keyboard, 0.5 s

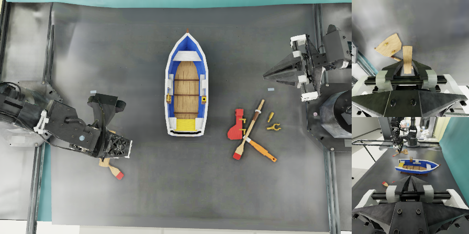R 208 641 217, -93 34 -11, -12 -2 99, 2. L -222 768 51, -10 100 -2, 98 9 -16, 25. Camera 816, -3 98 18, 100 3 0

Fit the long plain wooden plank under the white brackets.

L> d27 r41 w25 k1 e7 l2 x25
